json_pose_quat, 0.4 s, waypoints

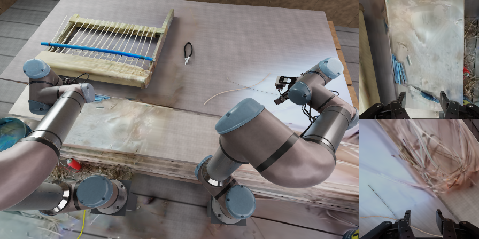R 497 -517 312, 23 9 -97, -66 75 -8, 48. L 434 551 290, 23 18 -96, -96 19 -20, 64. Camera -82 -45 1107, 47 2 -88, 7 -100 1
{"right": {"position": [0.497, -0.517, 0.312], "rotation": [0.125, -0.355, 0.927, 0.003], "gripper": 0.048}, "left": {"position": [0.434, 0.551, 0.290], "rotation": [0.148, -0.638, 0.755, -0.006], "gripper": 0.064}}

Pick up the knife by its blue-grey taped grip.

{"right": {"position": [0.565, -0.616, 0.190], "rotation": [0.045, -0.531, 0.846, 0.001], "gripper": 0.027}, "left": {"position": [0.465, 0.673, 0.155], "rotation": [0.065, -0.861, 0.504, -0.002], "gripper": 0.051}}
